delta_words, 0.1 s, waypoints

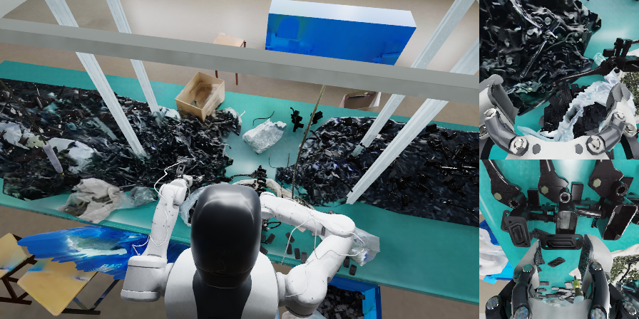R 132 1271 448, 0 100 0, 18 0 98, 51. L -245 1138 674, 18 60 78, 98 0 -22, 120. Camera 1362, 1 83 56, 100 -1 0

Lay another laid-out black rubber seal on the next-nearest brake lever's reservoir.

R left 5 down 6 away 6 cw 3 close 7
